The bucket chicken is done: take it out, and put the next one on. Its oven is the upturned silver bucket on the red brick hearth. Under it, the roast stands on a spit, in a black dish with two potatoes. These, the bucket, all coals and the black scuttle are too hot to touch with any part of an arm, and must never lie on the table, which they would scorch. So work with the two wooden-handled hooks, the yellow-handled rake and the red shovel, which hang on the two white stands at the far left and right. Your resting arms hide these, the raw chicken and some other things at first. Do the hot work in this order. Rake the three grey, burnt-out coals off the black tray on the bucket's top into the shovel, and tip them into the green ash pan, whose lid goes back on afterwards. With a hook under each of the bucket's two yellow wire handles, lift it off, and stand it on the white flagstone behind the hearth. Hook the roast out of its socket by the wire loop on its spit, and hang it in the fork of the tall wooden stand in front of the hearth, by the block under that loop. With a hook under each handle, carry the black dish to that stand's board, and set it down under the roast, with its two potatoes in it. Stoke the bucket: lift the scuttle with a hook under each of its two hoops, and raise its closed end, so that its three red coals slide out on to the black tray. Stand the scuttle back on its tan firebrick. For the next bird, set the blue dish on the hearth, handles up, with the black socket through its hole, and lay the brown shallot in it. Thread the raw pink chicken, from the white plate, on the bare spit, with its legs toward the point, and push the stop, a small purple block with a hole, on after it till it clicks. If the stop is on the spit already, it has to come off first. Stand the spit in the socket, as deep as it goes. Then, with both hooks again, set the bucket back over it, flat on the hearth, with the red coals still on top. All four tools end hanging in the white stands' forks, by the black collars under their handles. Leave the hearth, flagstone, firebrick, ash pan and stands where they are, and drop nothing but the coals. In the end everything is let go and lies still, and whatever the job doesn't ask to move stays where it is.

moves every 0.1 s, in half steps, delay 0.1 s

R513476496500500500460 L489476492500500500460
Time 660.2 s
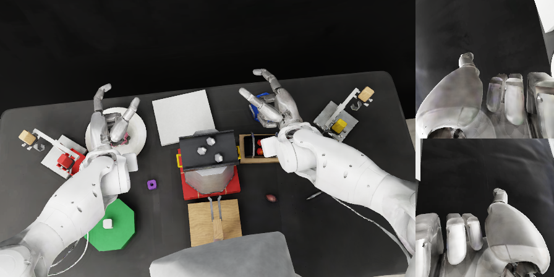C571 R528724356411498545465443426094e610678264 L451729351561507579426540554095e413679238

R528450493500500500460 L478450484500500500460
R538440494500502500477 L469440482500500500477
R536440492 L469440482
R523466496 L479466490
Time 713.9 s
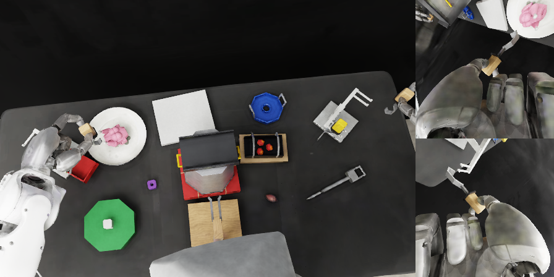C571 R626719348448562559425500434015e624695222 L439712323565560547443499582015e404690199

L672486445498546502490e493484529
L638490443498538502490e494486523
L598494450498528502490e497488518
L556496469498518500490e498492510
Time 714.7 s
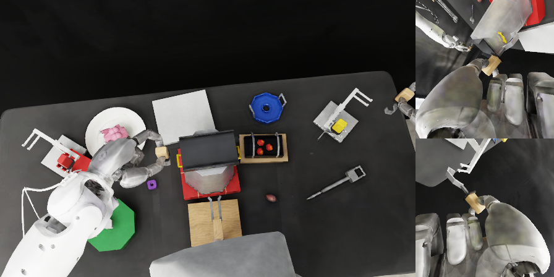C571 R626719348448562559425500434015e624695222 L477710309577561519476500597015e402686206

hold
R481496503500496500490e500500502
R433486511502484498490e502496511
R372474514507470497490e505490519
R320464505509456497490e506486525
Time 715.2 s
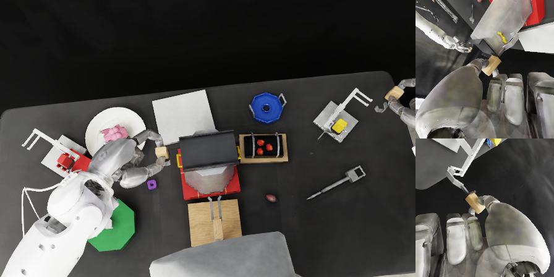C571 R615717350444562554431501428015e624694224 L477710309577561519476500597015e402686206

R288462483507448497490e507482532
R273468454505444497490e507480532
R277476426502442498490e507478532
R298484404502444498490e507476530
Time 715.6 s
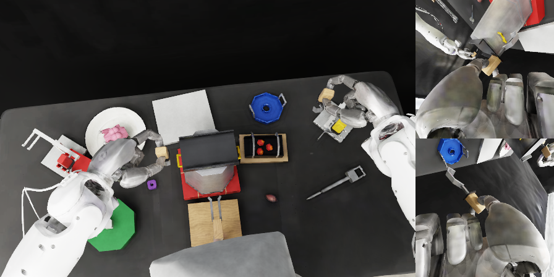C571 R569711344428562531464505407015e626691230 L477710309577561519476500597015e402686206

R330490391500448500490e508476526
R368496394496456501490e507478519
R408498413496468499490e505484515
R449500446498482500490e503490509
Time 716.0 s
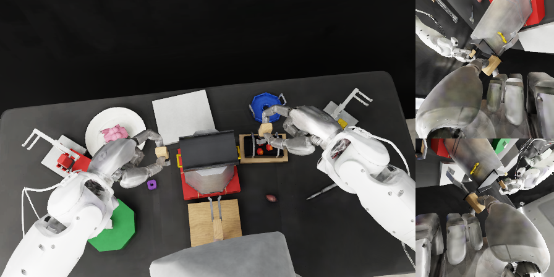C571 R533710320422562500502503400015e627686235 L477710309577561519476500597015e402686206

R481500480e501496504
R498498500
hold
hold
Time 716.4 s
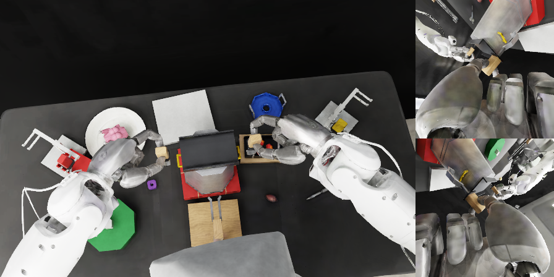C571 R531710318422562498505503400015e627686235 L477710309577561519476500597015e402686206

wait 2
R490502498 L510502502
R480506499500502498490 L520506501
R486504500 L516504501
R486500500 L514500502
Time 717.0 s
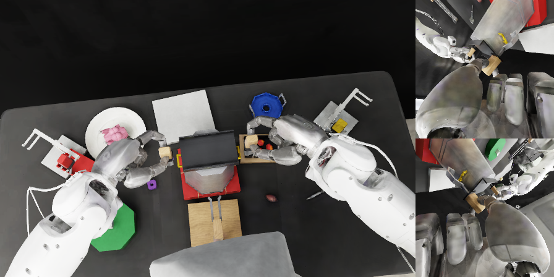C571 R529711317422562499504502400015e626687236 L480711309577561519476500597015e403688207

R482498499 L518500503
R484498497 L516500503
R486498498 L514496502
R486496500 L514494502
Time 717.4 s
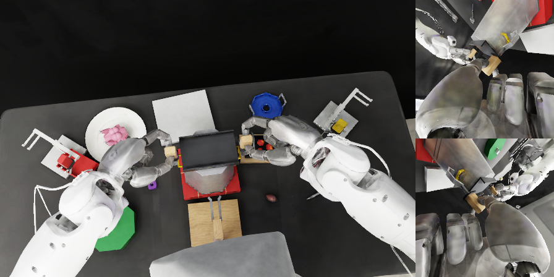C571 R526710317422562499504503400015e625688237 L482711310577561519476500597015e404689208

R488496500 L514494502
R492498499 L508496501
R498490500 L504490501
R500482500 L502482500
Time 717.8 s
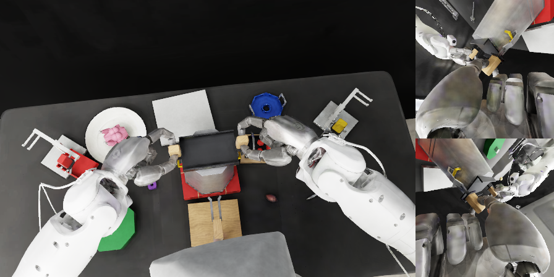C571 R524709317422562499504503400015e624689238 L484710310577561519476500597015e405690209

R500472500 L500472500
R500468500 L500466500
R500478502 L500478500
R500492500 L500492500
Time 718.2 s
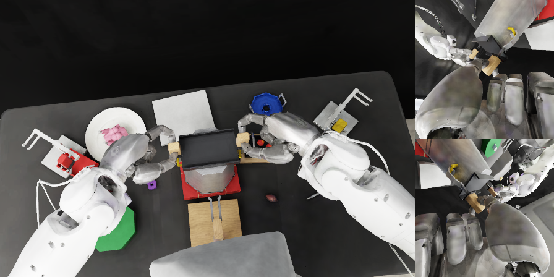C571 R524704317422563499504503400015e624688239 L485704310577561519476500597015e404689210

R500498500
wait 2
R502466500502500502490 L500466500498500498490
R504434501 L498434500
R504422501499500504490 L498420502501500496490
